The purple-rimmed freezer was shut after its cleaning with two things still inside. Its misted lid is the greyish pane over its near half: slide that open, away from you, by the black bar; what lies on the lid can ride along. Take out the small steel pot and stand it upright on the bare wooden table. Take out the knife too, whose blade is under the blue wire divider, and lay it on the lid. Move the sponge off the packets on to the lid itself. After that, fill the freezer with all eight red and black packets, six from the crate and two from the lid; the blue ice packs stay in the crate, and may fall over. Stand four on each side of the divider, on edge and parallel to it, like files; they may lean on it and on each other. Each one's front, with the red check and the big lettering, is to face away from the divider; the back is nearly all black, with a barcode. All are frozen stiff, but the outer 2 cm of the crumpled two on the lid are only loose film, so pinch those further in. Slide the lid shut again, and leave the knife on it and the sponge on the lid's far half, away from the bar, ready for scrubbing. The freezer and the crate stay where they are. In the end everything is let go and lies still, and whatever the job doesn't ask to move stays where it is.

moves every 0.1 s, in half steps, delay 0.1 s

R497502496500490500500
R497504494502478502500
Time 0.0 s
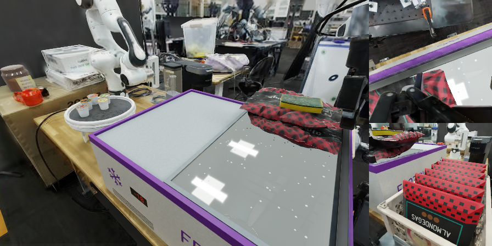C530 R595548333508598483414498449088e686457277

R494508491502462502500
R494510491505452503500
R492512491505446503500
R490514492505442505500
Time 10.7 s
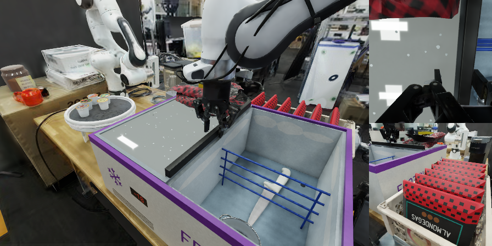C530 R526574368502600502579500438045e626465318

R496500489
R496500489
R499472486
R501442482498498500500
R515418459502484500500
R529396436504470499500
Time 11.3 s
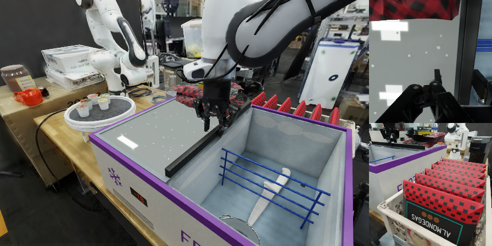C530 R526572368501600503580500440045e628464317

R543406413506458499500
R554426396506452499500
R559460391508450499500
R559486393508450500500
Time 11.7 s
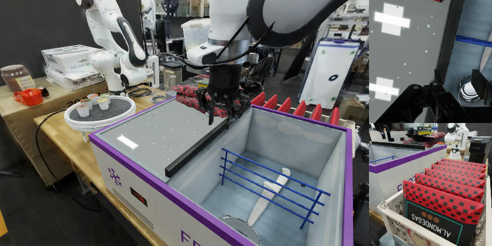C530 R531562357501600507591502459045e636459312

R552508399509450504500
R549522403509450506500
R539514428507462505500
R537514428507462505500
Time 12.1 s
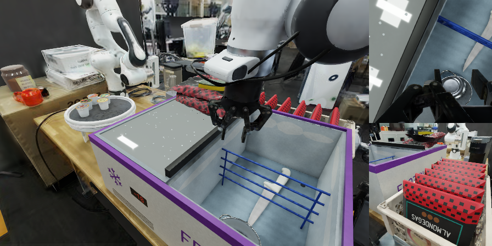C530 R536566344498599511598503483045e644455308

R535514426507460507500
R527508438505468507500
R532512431505466507500
R533514427507462507500
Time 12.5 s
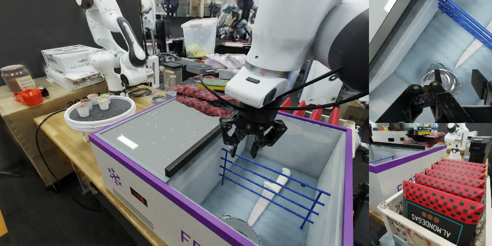C530 R540571336495599513600505501045e648454305

R527508440505468507500
R528514434507466507495
R530518431507462507495
R525514440505468505500
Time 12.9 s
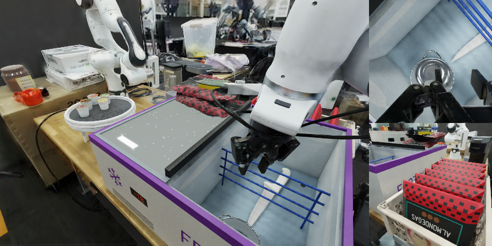C530 R543576327490598514598507520040e651453303

R525530447505474505500
R520544456505478505500
R518560456505478505500
R512574465503484504500
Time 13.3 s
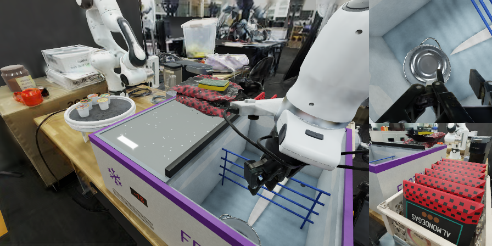C530 R547583320486598516594508534040e651453302

R503576473501490504500
R495570483
R490558490
R489544496498506502500
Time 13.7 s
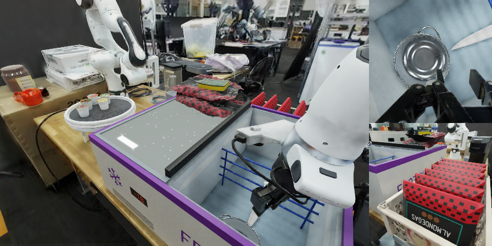C530 R549595316485598515591508541040e646455303

R487532498498506502500
R486524501500508502500
R484518501501508504500
R482514503501508504500
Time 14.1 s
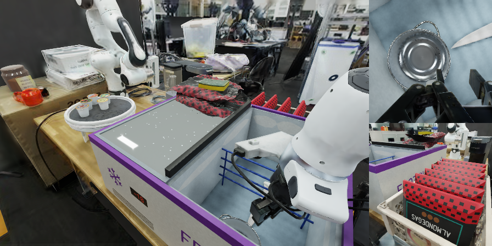C530 R550601316486598515591507541040e641456305

R482514503499508504500
R482514503499508504500
R480514502499508504500
R480508502501508504500
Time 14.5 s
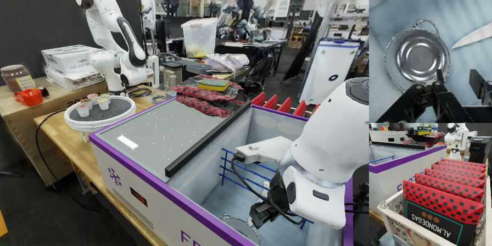C530 R550604316485598515591507541040e638457306

R480502502501508504500
R480496502501508504500
R480494502501508504500
R480492502501506504500
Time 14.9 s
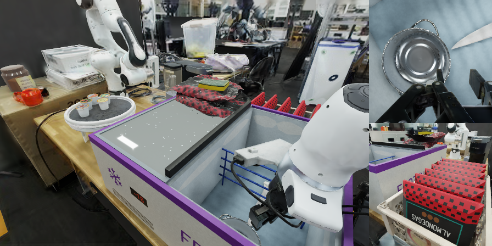C530 R550605316485598515591507541040e637458306

R482492499499506504500
R484494499498506502500
R489498498
R496500499
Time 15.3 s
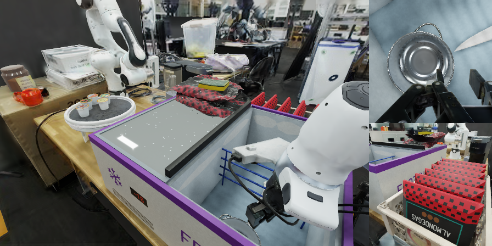C530 R548604317484597515592509539040e637458306

hold
hold
hold
hold
hold
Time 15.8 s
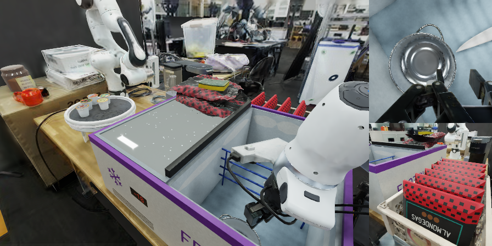C530 R547604317484598515592509538040e636458306

hold
hold
hold
hold
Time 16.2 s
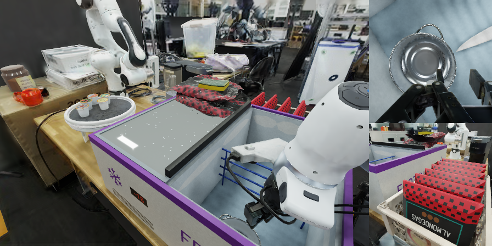C530 R547604316484598515592509537040e635459307

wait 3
R502522502
R500544502
R500564502
R494572503
R488568502
R484560503501502504500
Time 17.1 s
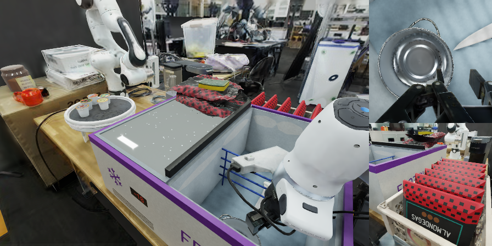C530 R549612316486598515592507539040e630461308

R484542501
R484532501
R484526501
R486524501
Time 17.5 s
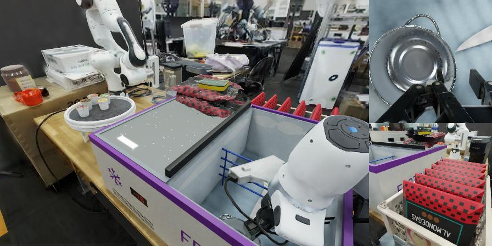C530 R549618316487598516592506539040e625464308

R488524500
R490524500
R490526500
R490524500
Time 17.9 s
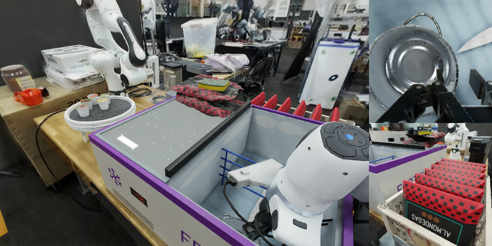C530 R549620316487598516592506539040e622466308

R490518500
R490512500
R490508502
R490506502
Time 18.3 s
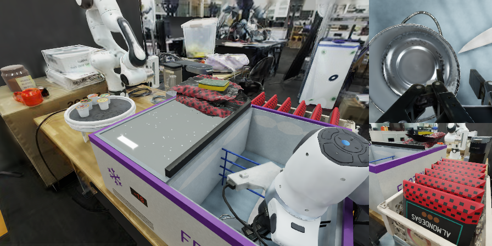C530 R548622316486598516592507539040e621467308

R494504501499502504460
R496504499498502502460
R498502498500500502463
R498500498500500500473
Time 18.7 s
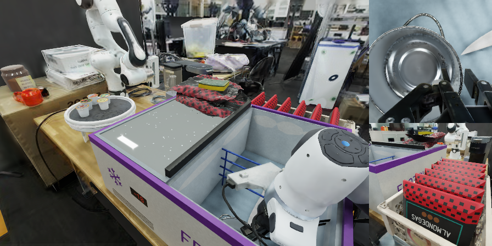C530 R547623316484598516592508538017e620468308

R500500500500500500484
R500498500500500500493
R500498500500500500495
R500498500500500500495
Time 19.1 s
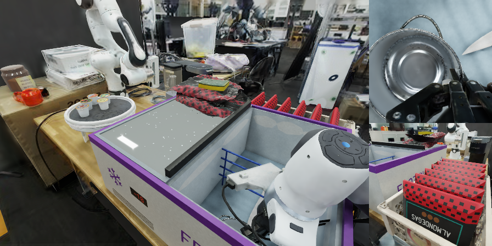C530 R547623316484598516592509538005e620468308

R500498500500500500495
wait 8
R500468500
R500438500
R503392506
R511356514
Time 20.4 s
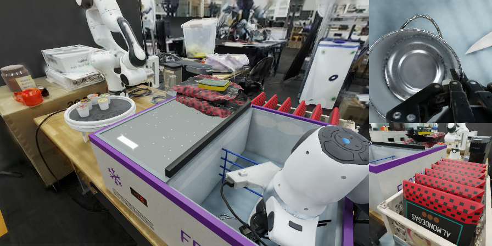C530 R545618316484598515592510537005e624465308

R524336532504500497495
R533330545
R540340564504502497495
R545354579502502498495
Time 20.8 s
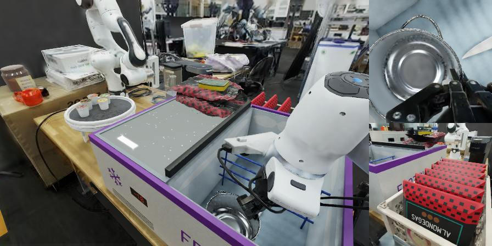C530 R543595321483597516593510535005e640457306

R547366589501504496495
R544374594501504496495
R538378597501506496495
R530378598500506498495
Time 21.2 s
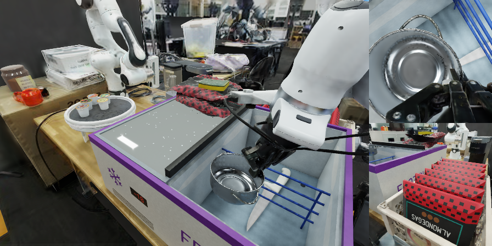C530 R547576336484597518595510531005e655452302

R523382602498506498495
R519386604498506498495
R516394609497506496495
R511400612497506496495
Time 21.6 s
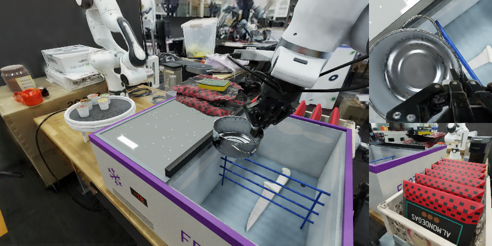C530 R549558353484597520596511525005e663452301

R506406617495506497495
R502412620495506497495
R498418622495504497495
R493424625493504497495
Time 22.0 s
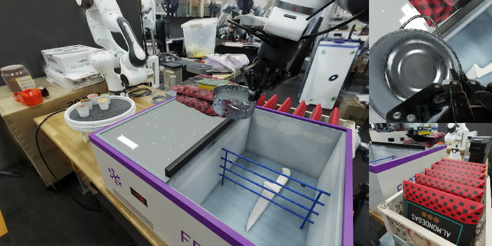C530 R551543372485596522597511520005e663452303

R487428628493504497495
R486430631493506497495
R482430632493506495495
R482428632493506495495
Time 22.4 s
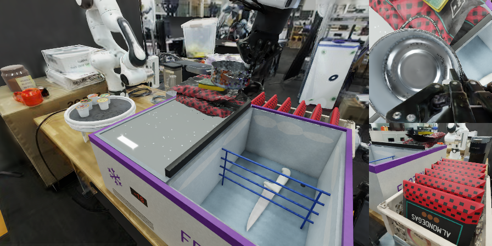C530 R551531391485596522598512515005e658452308

R482440619493504497495
R481452607493502497495
R483462597493500497495
R484476568493498497495
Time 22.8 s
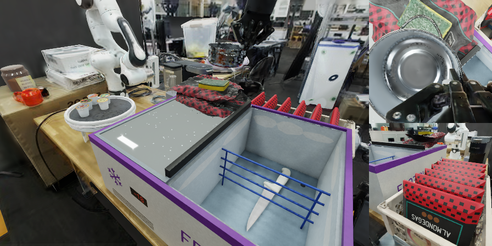C530 R551522409487596523599511510005e651454314

R489484571493500497495
R494492576494500499495
R498494588494502499495
R497498572
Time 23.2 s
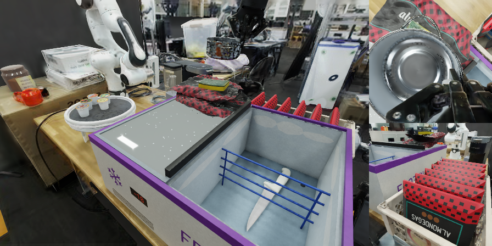C530 R551519420487596523599511507005e646457320

R499510573496500499495
R501520573496500499495
R507528582494500499495
R504524566
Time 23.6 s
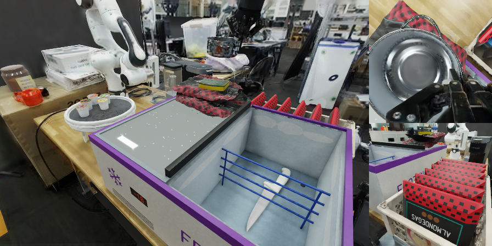C530 R553521431488596524599511504005e642460326

R506532566494500499495
R506540566
R509548572496500501495
R507540558
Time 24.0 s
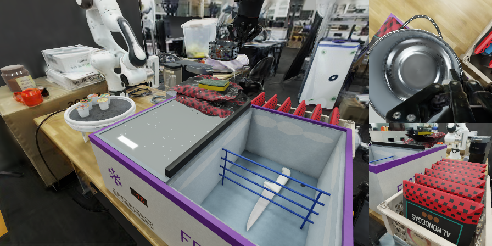C530 R556526441490597523599510501005e638464331

R506542564498500502495
R507544568
R508550576499500504495
R504540564
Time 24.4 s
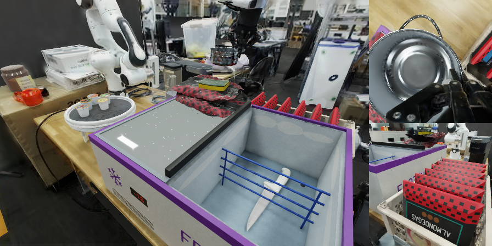C530 R560533450491597523599510498005e636467336

R506544566499500504495
R505544570
R508550578498500502495
R504540564
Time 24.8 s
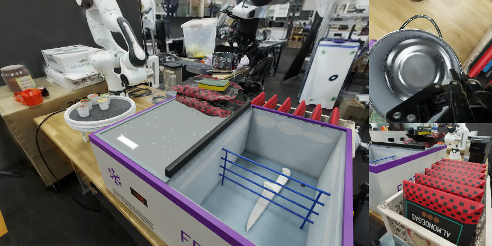C530 R563540459491597523599510496005e634472342

R503544569499500504495
R503546573
R507552580501500504495
R504542566
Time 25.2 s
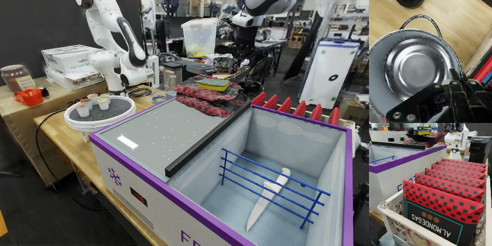C530 R567546468491597523599510493005e633477348

R502550567e497560558
R500554567501498504495e499564559
R505562572501500504495
R505550562
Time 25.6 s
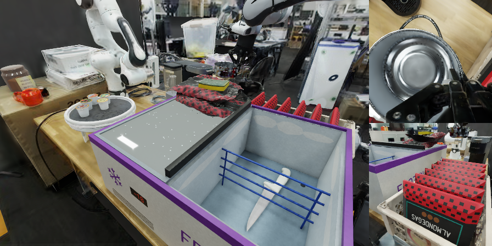C530 R569554476491597523599511491005e632484355

R505558558500500502495
R502564555500500502495
R502574557502500502495
R499562547
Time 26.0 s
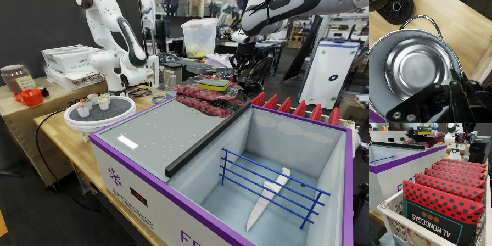C530 R572563483492597523599511488005e632491361

R500568543501500504495
R499574537501502504495
R501584536
R497568529501502506495e510550531
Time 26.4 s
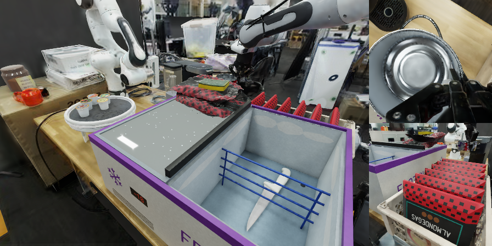C530 R575574488494597524599510486005e631498365

R497572525501504506495e509548529
R500576524501504506495
R502584524501506504495
R500570520501506504495
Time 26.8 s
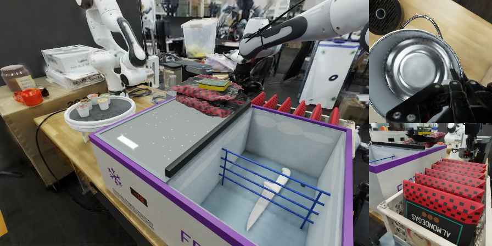C530 R576586491492597524598511485005e632504368

R497574519
R497580519503504504495
R497588519502504502495
R497570515
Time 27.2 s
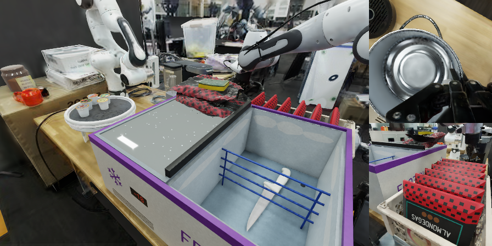C530 R577597492493597524598512483005e632510370

R497574515500504502495
R495578515
R495576515
R494586513
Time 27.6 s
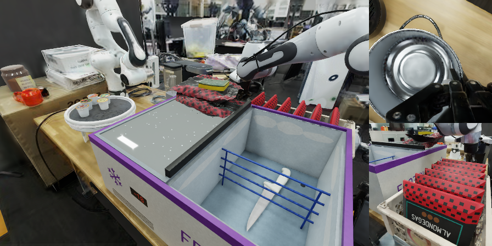C530 R578608493493597523598511481005e632517372

R492584514
R490578512
R490560512
R490550512
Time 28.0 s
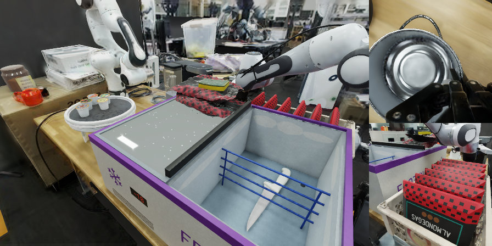C530 R579620493494597523598511481005e631524373

R490540510
R490534510
R489532508
R491528508
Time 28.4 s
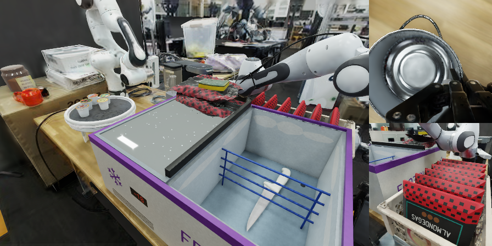C530 R578625493494597524598511481005e631529373

R491522508
R491520508
R491520508
R491522506
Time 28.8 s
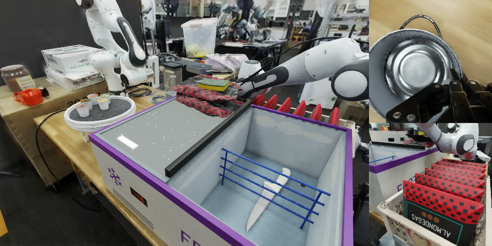C530 R578627493494597524598511481005e631532373

R493522505
R493516505
R494514503
R494514501
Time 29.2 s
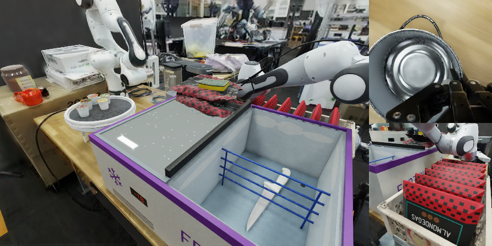C530 R578628494493597525598512481005e631534374

R494516499
R494516499
R496514499
R497514496
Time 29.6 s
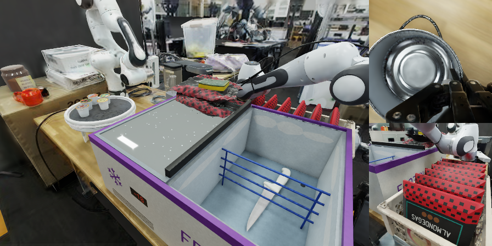C530 R577628495492597525597513481005e632535374

R499514496
R501514494
R503514493e504500501
R502514491
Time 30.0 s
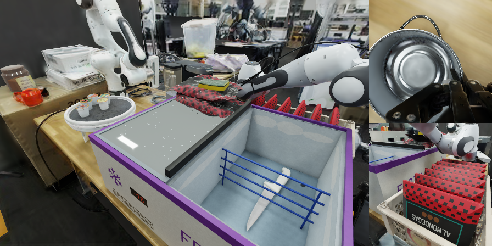C530 R577628495492596526597513481005e632536374

R502514491
R504514491
R504514491
R504514491
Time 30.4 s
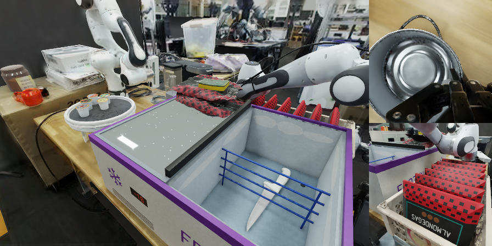C530 R577628495491596525597514481005e632536374

R504514491
R502510491498500498514
R500504492498500498513
R500504492498500498526
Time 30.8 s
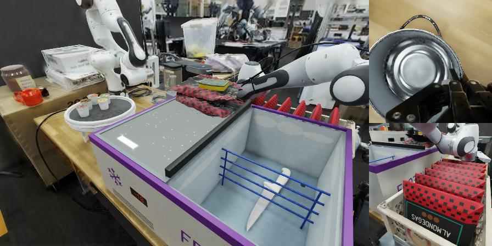C530 R577629495491596525597514481015e632536374

R501498496500500498517
R500490498500500498514
R500488498500500498507
R498488498
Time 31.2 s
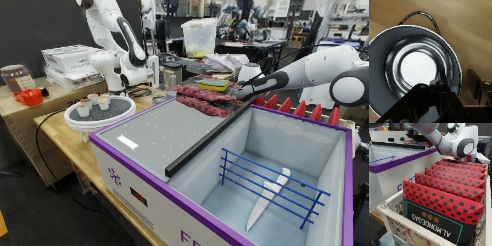C530 R577630494492597525597513480033e632537374

R498488498
R500488498
R499492496
R499494496
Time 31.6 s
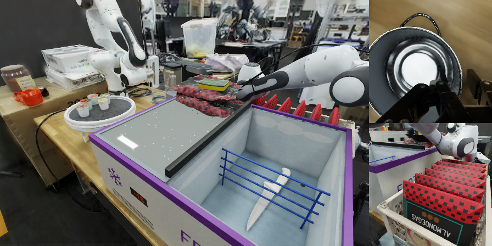C530 R577629495492596525597514480033e632537374

R501494496
R501494496
R502496498
R504498497
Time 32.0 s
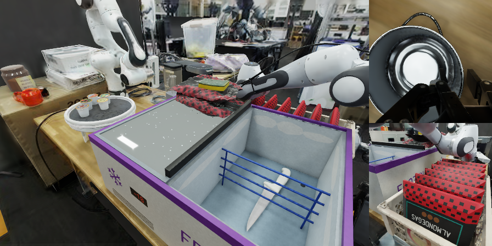C530 R577629494492597525597513481033e632536374

R504474497
R506450497
R507414497
R509386494
